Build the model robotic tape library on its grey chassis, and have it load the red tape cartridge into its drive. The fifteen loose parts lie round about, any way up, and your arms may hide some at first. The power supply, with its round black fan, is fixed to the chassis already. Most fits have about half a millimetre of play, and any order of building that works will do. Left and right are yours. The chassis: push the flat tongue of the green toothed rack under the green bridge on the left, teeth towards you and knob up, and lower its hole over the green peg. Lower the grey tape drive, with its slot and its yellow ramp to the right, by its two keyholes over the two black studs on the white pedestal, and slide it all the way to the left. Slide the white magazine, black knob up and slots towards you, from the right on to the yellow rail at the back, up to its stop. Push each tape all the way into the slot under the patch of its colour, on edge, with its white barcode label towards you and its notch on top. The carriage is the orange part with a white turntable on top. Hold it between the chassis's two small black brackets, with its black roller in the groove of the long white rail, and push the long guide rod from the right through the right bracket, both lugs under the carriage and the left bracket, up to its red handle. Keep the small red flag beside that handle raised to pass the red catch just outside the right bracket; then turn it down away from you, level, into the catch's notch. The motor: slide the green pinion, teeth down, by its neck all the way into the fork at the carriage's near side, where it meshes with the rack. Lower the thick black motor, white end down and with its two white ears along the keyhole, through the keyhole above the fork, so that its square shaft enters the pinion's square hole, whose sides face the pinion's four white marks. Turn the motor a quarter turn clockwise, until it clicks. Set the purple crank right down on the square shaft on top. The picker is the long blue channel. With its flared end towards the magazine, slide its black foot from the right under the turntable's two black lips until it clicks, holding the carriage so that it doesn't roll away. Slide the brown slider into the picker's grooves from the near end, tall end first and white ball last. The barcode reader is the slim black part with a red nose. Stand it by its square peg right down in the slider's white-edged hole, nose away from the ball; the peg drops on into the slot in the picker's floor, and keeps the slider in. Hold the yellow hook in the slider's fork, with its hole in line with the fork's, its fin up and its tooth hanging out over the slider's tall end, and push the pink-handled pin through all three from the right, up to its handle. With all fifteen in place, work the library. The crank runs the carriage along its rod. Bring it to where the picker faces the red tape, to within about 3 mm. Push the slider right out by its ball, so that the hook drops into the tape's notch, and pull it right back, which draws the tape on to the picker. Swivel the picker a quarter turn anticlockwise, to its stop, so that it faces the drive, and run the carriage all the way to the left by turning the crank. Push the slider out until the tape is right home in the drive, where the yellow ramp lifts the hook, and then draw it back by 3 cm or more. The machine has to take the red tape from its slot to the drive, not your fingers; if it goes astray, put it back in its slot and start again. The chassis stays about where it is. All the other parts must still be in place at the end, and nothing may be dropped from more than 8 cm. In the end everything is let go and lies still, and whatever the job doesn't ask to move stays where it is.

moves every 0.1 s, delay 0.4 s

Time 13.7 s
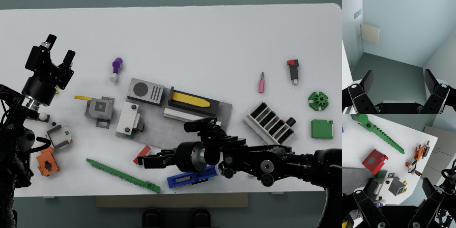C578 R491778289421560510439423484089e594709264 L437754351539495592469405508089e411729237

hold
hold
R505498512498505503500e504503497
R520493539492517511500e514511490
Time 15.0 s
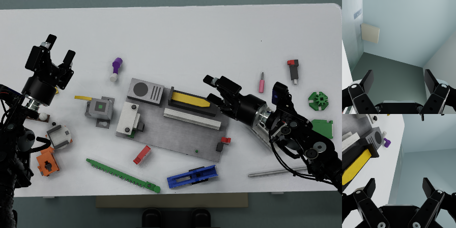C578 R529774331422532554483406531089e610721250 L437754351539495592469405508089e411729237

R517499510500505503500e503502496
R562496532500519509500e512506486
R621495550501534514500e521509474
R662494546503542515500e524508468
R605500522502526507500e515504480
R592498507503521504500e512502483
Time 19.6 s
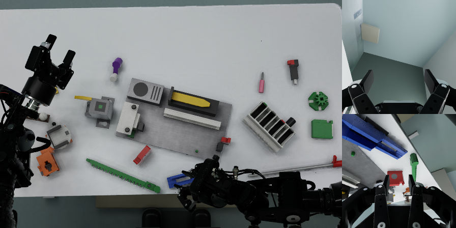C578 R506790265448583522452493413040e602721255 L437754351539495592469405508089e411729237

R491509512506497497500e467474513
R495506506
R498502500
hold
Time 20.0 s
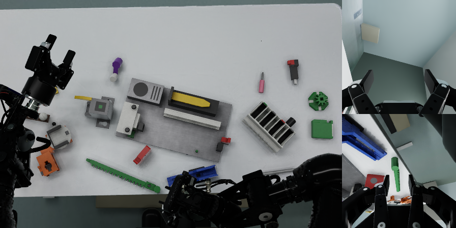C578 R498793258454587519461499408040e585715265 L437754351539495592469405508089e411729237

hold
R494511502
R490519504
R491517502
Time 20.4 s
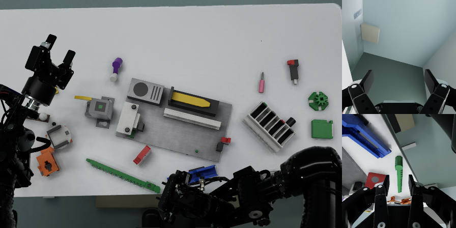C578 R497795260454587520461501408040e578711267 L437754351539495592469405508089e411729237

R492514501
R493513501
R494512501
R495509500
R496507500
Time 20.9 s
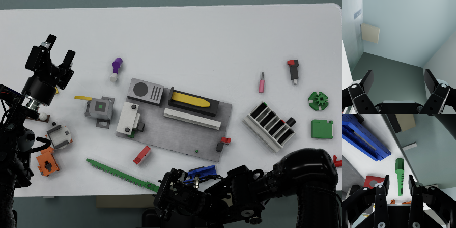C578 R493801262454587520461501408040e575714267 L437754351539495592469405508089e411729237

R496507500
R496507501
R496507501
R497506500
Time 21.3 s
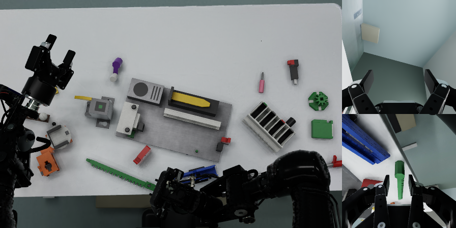C578 R491805262454587520461501408040e573717266 L437754351539495592469405508089e411729237

R499503499500499500461e502508497
R499501499500499500461e503506498
R501501500500500500475
R501501500500500500482
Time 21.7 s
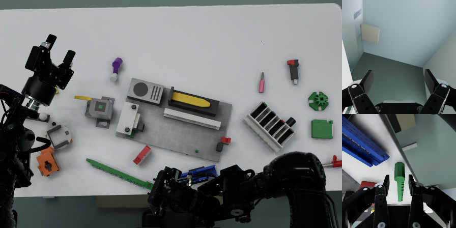C578 R490808263454587520461501408040e572718265 L437754351539495592469405508089e411729237

R501501500500500500482
R501501500500500499482
hold
hold
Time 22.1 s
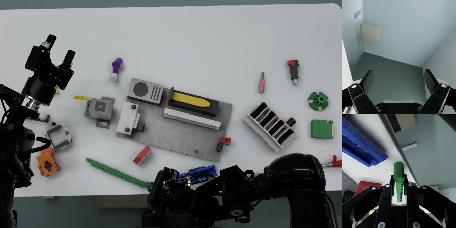C578 R490808263454586520462501408019e572719265 L437754351539495592469405508089e411729237

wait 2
R501491500
R501480500
R498468501
R498464502
R498477502
R498491502
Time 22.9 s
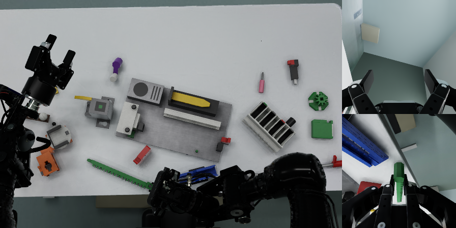C578 R490805262455587520462501408019e573718266 L437754351539495592469405508089e411729237

R499498501
R499498501
R499498500
R499498500
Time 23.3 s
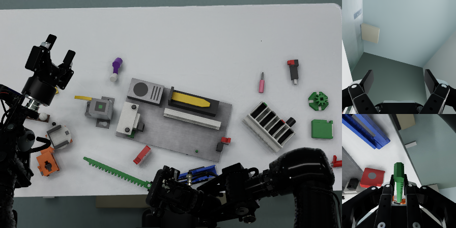C578 R490796262455587520462501408019e574713267 L437754351539495592469405508089e411729237

R499498500
hold
hold
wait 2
R509493506
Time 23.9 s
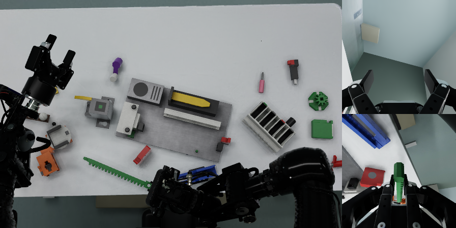C578 R490796262455587520462502408019e575712267 L437754351539495592469405508089e411729237

R519487511500500501490
R534477521500500502490
R545470527
R553466534502500501490e556454488
R554465534502499502490e556454478
R557467537502498501490
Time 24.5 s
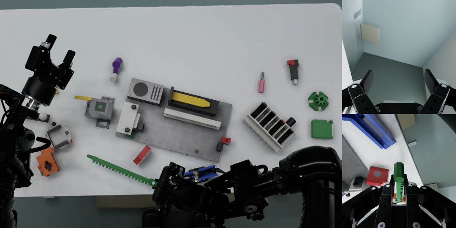C578 R497790265453586518464500407019e584706266 L437754351539495592469405508089e411729237

R558470537501498500490
R547499533500498497490
R534526528499496494490
R515543513497496494490
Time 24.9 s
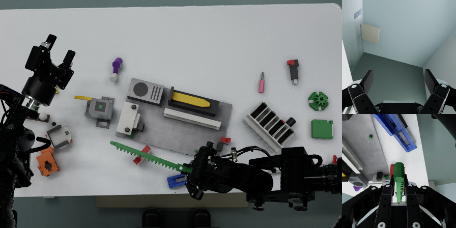C578 R518777276450585516468500405019e602692261 L437754351539495592469405508089e411729237

R500548504497498495490
R494544497497498497490
R494538497498498498490
R495528498
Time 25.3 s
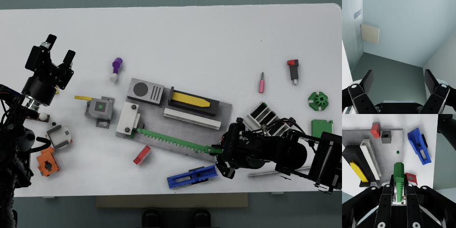C578 R532783288454588514473501404019e608689257 L437754351539495592469405508089e411729237

R495521499
R497511499
R499505499
R500502499
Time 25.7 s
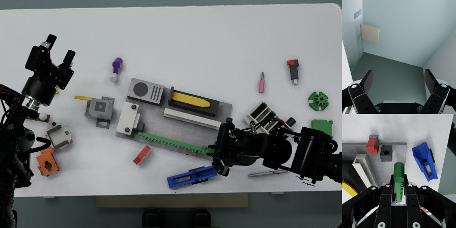C578 R530798287457590510475499403019e602697262 L437754351539495592469405508089e411729237

hold
hold
hold
hold
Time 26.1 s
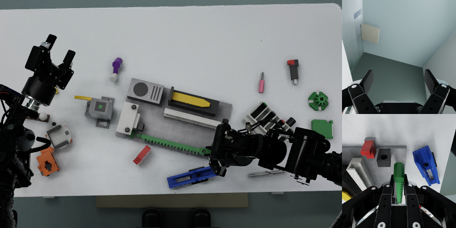C578 R529801287457590510475499403019e600700263 L437754351539495592469405508089e411729237

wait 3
R498503501
R495505501
R495505501499500499490
R494502501
R493501501
R493500501
R496500500
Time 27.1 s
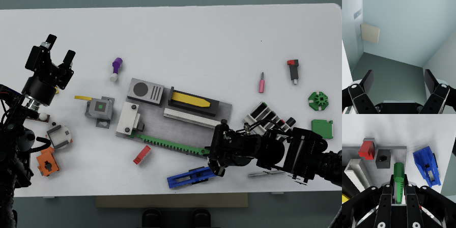C578 R528802288457590510475499403019e599701263 L437754351539495592469405508089e411729237

hold
hold
hold
R497501500500500501490
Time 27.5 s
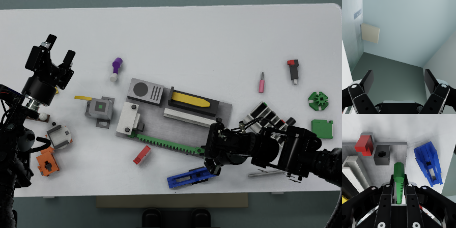C578 R526802288458590509475499403019e597701264 L437754351539495592469405508089e411729237

R495502501501500502490
R496504501501500503490
R499506500501500504490
R500504500
R502505500500500502490
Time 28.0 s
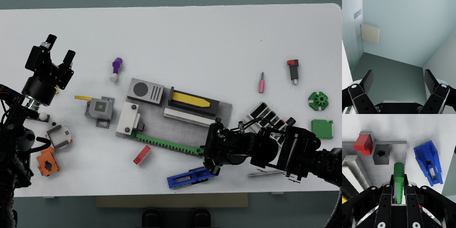C578 R525803288457590510475499403019e597702264 L437754351539495592469405508089e411729237

R501506500501500503490
R501504500
R501502500
hold
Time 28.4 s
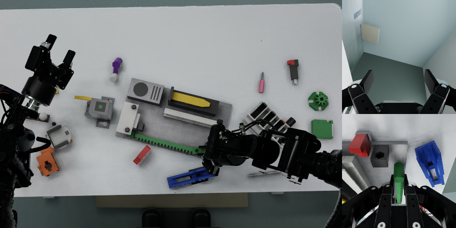C578 R524805288453588511475499403019e598704263 L437754351539495592469405508089e411729237

hold
hold
hold
hold
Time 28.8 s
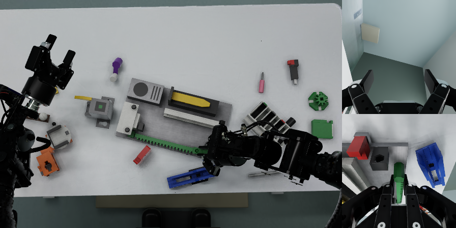C578 R524805288451587511475499403019e598705263 L437754351539495592469405508089e411729237

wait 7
R501501500500500500515
R501501500500500500515
R501501500500500500512
hold
hold
hold
hold
R506491499
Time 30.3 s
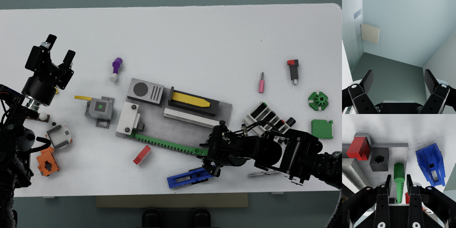C578 R525806288451587511475499403033e599705263 L437754351539495592469405508089e411729237

R511481498
R514475499
R514474499
R509485500
R503494501
hold
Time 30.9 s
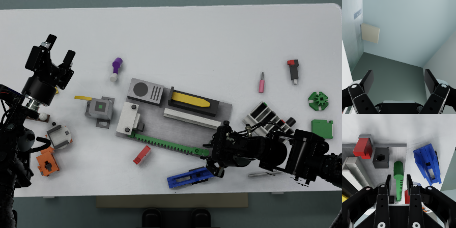C578 R528800287451587511476499403033e602701262 L437754351539495592469405508089e411729237

hold
hold
hold
hold
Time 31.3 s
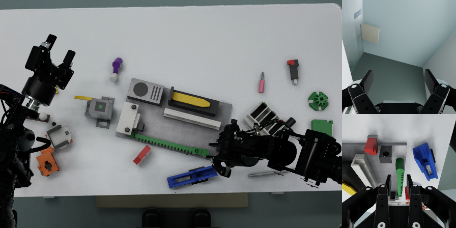C578 R530796287451587512475499403033e605696260 L437754351539495592469405508089e411729237

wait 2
R507495503499503498500
R515489506497506495500
R527483513496510491500
R535479518495513489500
R540479521495515487500
R542482523495516486500
R542487523495516486500
R542492522495516486500
